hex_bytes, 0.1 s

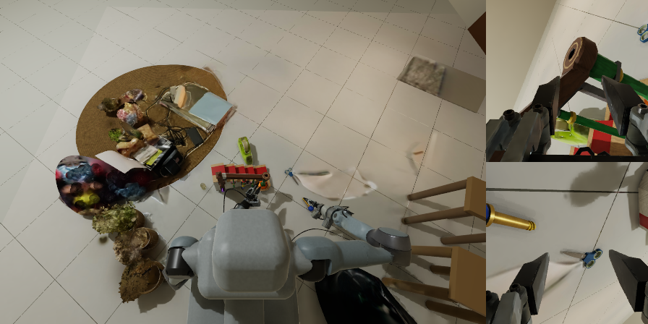R 465 1333 310, -37 74 55, -81 -56 21, 56. L 124 1202 370, 57 18 80, 32 85 -42, 38. Camera 1453, 2 91 41, 100 -2 0

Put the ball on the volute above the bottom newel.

8637357C27A686466F7228028067FE8008008009DC
